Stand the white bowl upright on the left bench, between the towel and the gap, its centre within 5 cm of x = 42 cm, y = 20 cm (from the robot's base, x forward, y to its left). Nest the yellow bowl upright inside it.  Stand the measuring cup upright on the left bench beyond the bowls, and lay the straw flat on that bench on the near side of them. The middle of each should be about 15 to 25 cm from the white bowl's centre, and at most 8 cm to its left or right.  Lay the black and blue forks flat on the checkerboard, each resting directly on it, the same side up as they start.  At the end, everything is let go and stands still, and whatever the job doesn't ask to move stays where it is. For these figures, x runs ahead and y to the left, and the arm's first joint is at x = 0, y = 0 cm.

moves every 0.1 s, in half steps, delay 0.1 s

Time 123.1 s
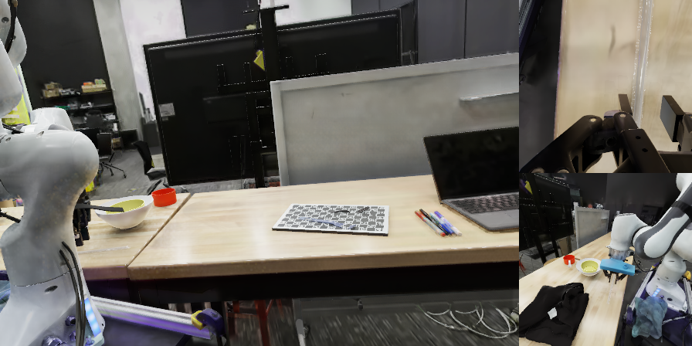C512 R371576467499600501496499600032e392431384

R507398505522504499500
R513404506524506498500
R518410514524508498500
R521416521524508498500
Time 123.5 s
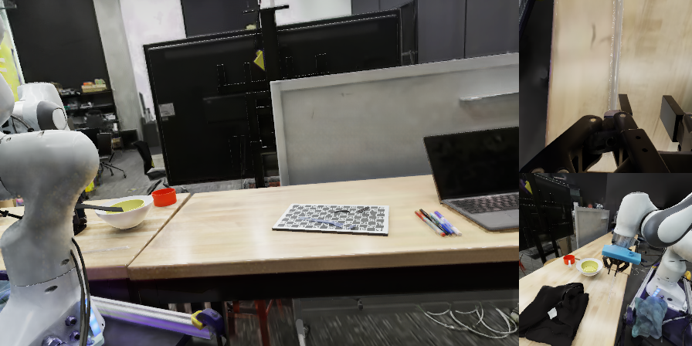C512 R370560471499599512495488599032e395436364

R525424533524510498500
R532432542522510499500e482532444
R538440553522510497500e471518470
R544444564521510495500
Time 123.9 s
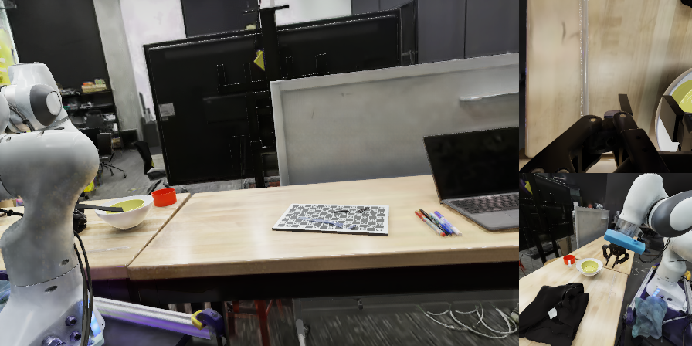C512 R371548476497597524498476597032e396442352

R541444575521508495500
R540446583523506495500
R532464564515504494500
R526482543509504493500
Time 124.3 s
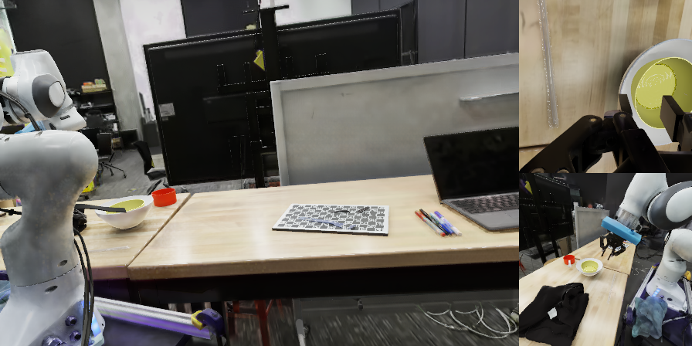C512 R375540484497594535501465594032e394444350

R520496527503502493500
R517502522501502494500
R517504520501502494500
R517504520501502494500
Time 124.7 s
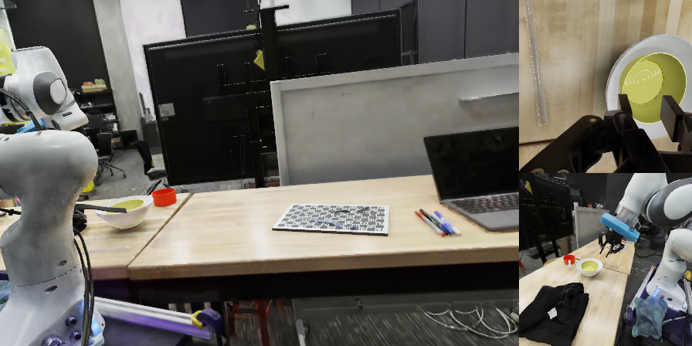C512 R376538486497593537501463593032e393443350

R515504518501502494500
R508504513
R501502508
hold
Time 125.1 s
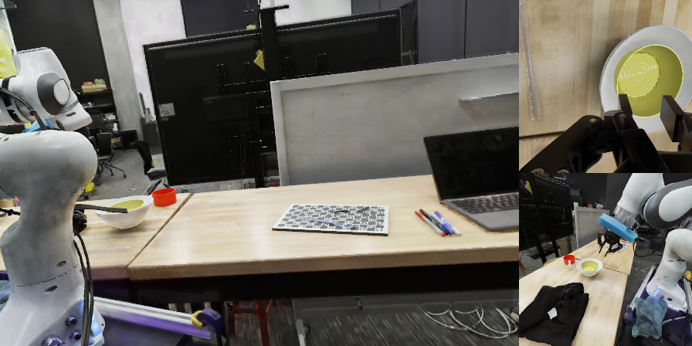C512 R378538488500593537501463593032e391442352

hold
hold
hold
hold
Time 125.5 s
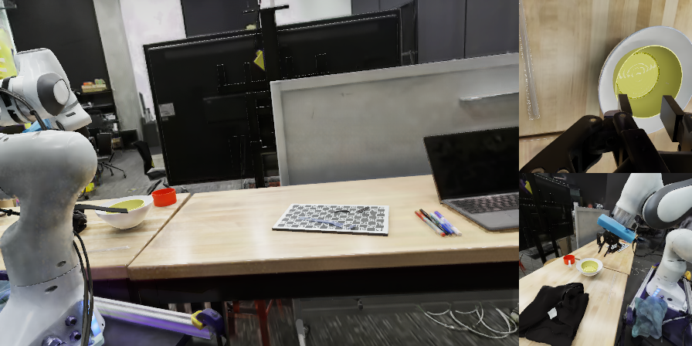C512 R378539489500593537500463593032e391441354

R501498496
R502498498
R502498498
R501500496
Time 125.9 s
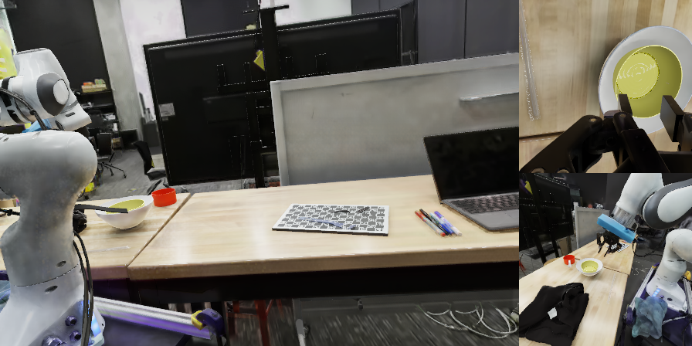C512 R378538489500593537501463593032e391441353

R501500496
R501502496
R501502496
R501504496
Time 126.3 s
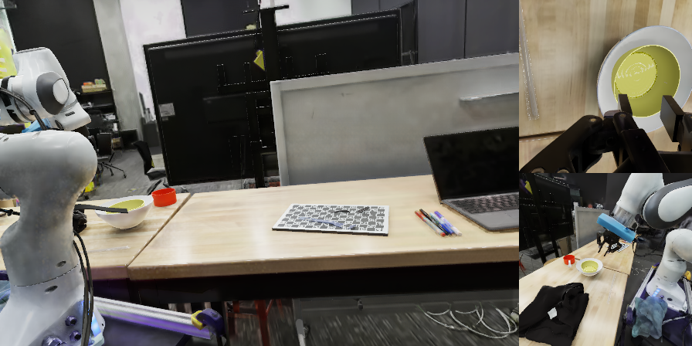C512 R378538489500593538501462593032e391442353

R501504496
R502502498
R500502498
hold
hold
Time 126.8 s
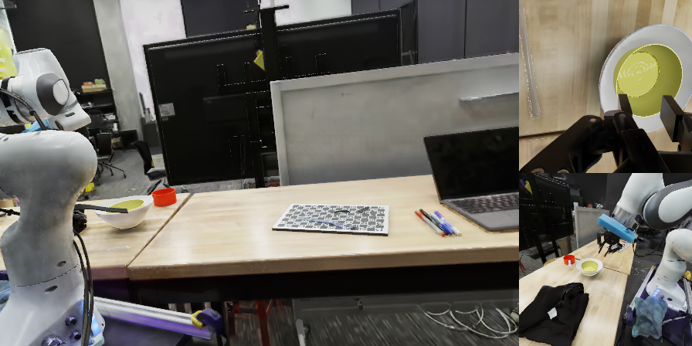C512 R378538488501593538501462593032e391442353

hold
hold
hold
hold
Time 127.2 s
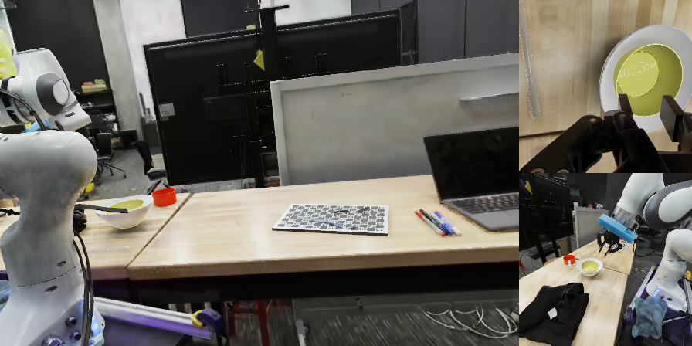C512 R378539488501593538501462593032e391442353

hold
hold
hold
hold
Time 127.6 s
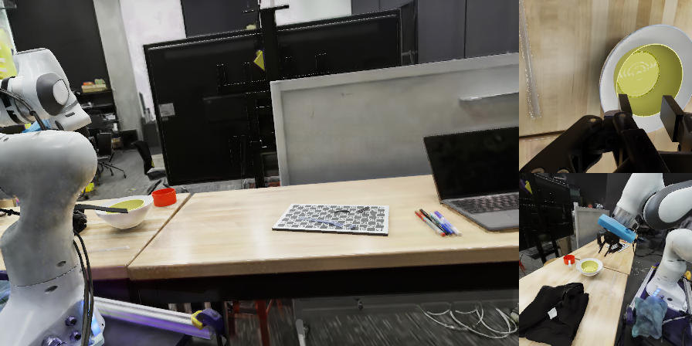C512 R378539488501593538501462593032e391442353

hold
hold
hold
hold
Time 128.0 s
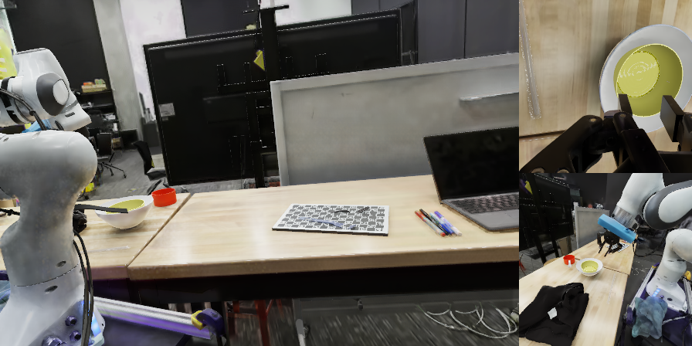C512 R378539488501593538501462593032e391442353

done
